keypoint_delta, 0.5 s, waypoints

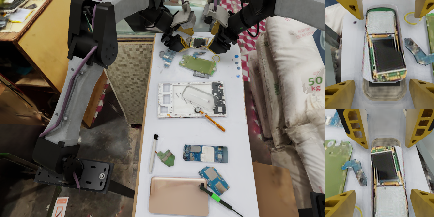R 129 499 519, -58 78 25, 29 -9 95, 62. L 52 530 555, 76 63 -17, -28 9 -95, 63. Camera 552, -7 88 47, 100 8 0

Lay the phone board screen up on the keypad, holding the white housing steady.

R501446408511508508503502498 L498470497504502503506492511
